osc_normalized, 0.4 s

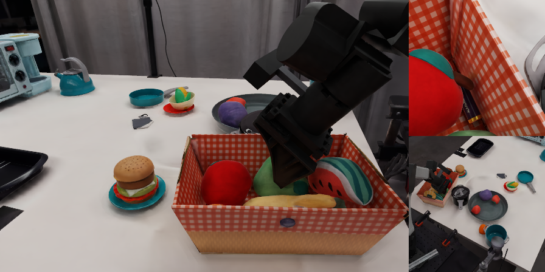R 406 176 59, 59 -6 -81, -12 -99 -1, 45. Camera 379 531 318, 37 -80 -48, -92 -39 -5

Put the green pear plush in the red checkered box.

[0.007, -0.001, -0.004, 0.000, -0.007, -0.005, 0.80]
